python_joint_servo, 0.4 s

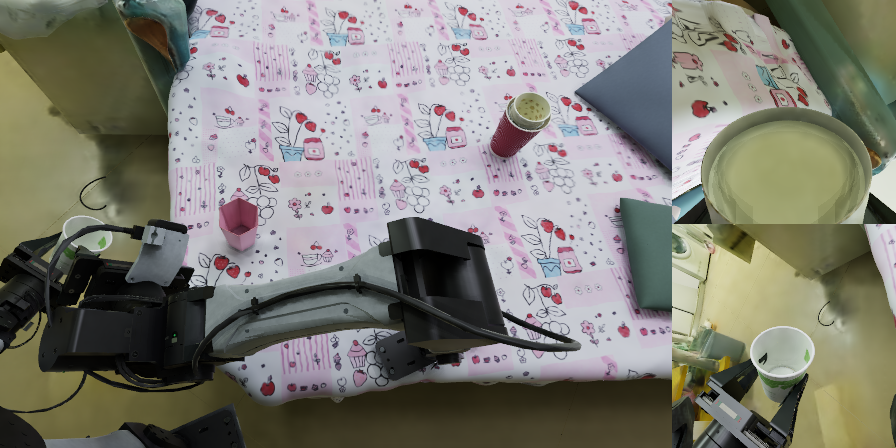R joints 73 106 76 -12 49 86, 262 183 639, 86 24 -45, -17 -70 -70, 97. L joints 31 96 41 1 55 -99, 358 281 530, 70 -53 -47, 71 52 47, 59. Camera 5 19 1161, 35 -23 -91, -39 -92 8
right.servo_j([1.271, 1.855, 1.329, -0.217, 0.851, 1.493])
right.gripper.move(0.097)
left.servo_j([0.534, 1.681, 0.708, 0.014, 0.954, -1.721])
left.gripper.move(0.059)

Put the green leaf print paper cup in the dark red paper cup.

right.servo_j([1.228, 2.011, 1.387, -0.052, 0.803, 1.423])
left.servo_j([0.518, 1.678, 0.713, 0.035, 0.977, -1.754])
